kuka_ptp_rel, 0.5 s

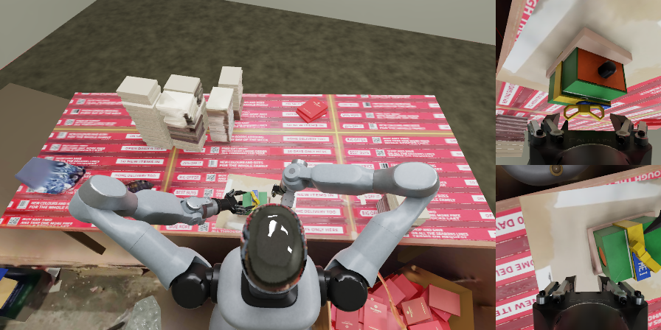R joints -117 -53 86 119 5 -1 -54, 414 -61 104, 24 15 -96, 23 95 21, 34. L joints 105 41 -37 -128 94 23 0, 399 62 111, 44 -75 -49, 86 51 0, 76. Camera -154 36 1192, 56 3 -83, 3 -100 -2

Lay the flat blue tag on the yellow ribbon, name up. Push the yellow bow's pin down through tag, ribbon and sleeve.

R: GRIP(34.2)
L: PTP_REL {A1 -8.29, A2 -2.32, A3 2.19, A4 -2.13, A5 -2.77, A6 -4.25, A7 -3.76}
L: GRIP(76.7)
